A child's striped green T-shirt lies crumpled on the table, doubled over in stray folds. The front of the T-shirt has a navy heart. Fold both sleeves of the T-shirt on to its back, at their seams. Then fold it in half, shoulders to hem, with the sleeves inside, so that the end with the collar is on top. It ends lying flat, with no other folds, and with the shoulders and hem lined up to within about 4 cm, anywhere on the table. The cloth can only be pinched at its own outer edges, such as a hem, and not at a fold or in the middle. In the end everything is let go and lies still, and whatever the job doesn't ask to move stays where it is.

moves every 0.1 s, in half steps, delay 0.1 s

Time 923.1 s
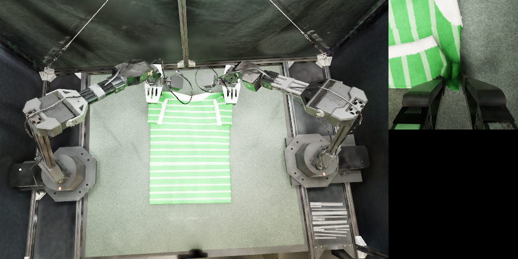C578 R537748339494600500496499400018 L466748341508600501506498600010

R496494502 L498496502
R496496500 L500496504
R496494502 L500496504
R496496502 L500496502
R498496502
R500498504
L502496500
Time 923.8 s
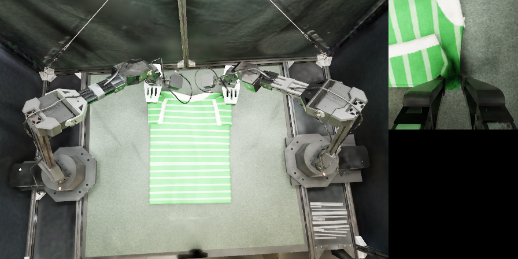C578 R536747339494600500497500400017 L465748341508600501505498600010

L504496498
hold
hold
R500498504
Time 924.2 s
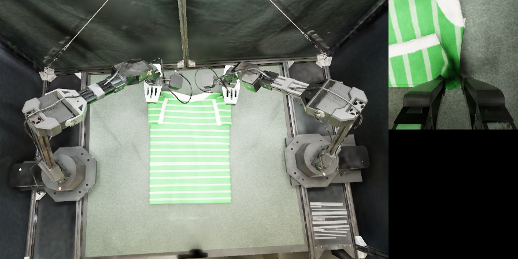C578 R536747339493600500497500400017 L465747341508600501505498600010

R500498504
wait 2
R500474492508500500490 L500474494508502500491
R501450486518500501490 L499450486516502499491
R504416468528498500490 L502414468526502498491
R507400448534496498490 L503392454534502498491
